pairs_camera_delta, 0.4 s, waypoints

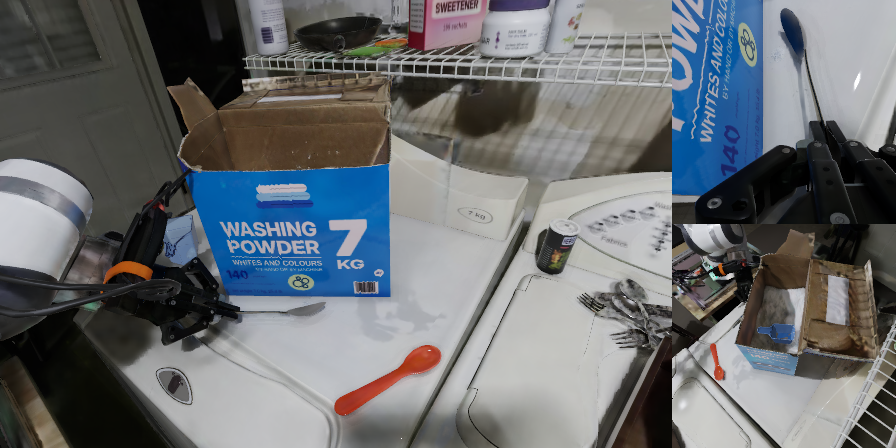R -166 138 557, 76 38 52, -7 85 -52, 3. Camera 446, -8 -82 -57

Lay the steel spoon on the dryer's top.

position x=-3 y=+3 z=-2 rotation rx=+0.2 ry=+0.2 rz=+0.0 grip=+32
